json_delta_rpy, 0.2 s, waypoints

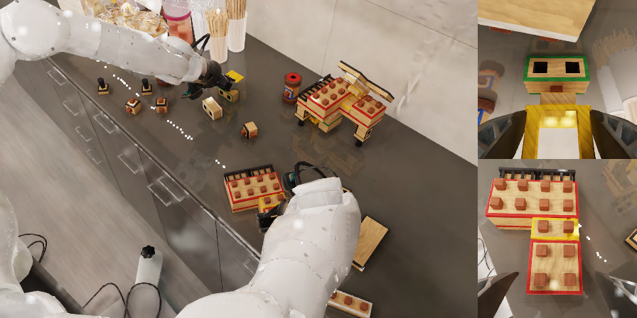R 492 -209 80, 24 44 -87, 88 -47 0, 74. L 719 234 59, 72 6 -69, -8 100 0, 51. Camera 133 -458 807, 42 46 -78, 74 -67 0

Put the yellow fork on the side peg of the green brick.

{"right": {"position": {"x": 0.0, "y": 0.1, "z": 0.1}, "rotation": {"roll": 0.1, "pitch": 0.0, "yaw": 0.0}}, "left": {"position": {"x": -1.5, "y": -1.6, "z": -6.8}, "rotation": {"roll": -0.2, "pitch": 0.4, "yaw": 0.0}, "grip": 0.13}}
